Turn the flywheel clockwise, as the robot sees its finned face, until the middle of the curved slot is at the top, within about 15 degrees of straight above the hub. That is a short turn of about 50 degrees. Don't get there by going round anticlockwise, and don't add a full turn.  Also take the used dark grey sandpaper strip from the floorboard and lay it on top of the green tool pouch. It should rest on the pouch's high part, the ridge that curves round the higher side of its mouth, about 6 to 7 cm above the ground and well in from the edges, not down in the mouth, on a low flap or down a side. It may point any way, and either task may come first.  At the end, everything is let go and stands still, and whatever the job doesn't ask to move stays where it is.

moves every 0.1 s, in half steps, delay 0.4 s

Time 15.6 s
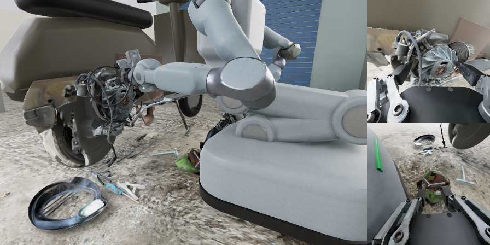C515 R538599524428559464451492587037e649485565 L426519489437518576573480565101e544513374

R387538484
R402542485
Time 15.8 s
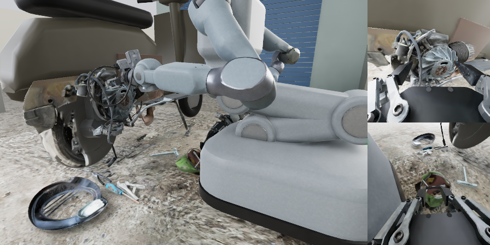C515 R531602522428560464451492587037e647492562 L426519489437518576573480565101e544513374

R440540490
R468530494
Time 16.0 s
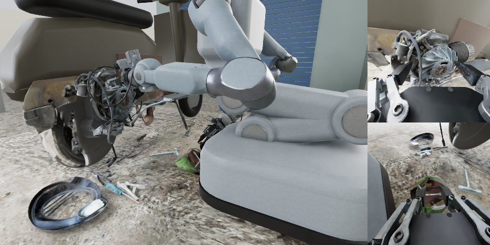C515 R519606520428559464451492587037e642503558 L426519489437518576573480565101e544513374

R486526497
R486518497
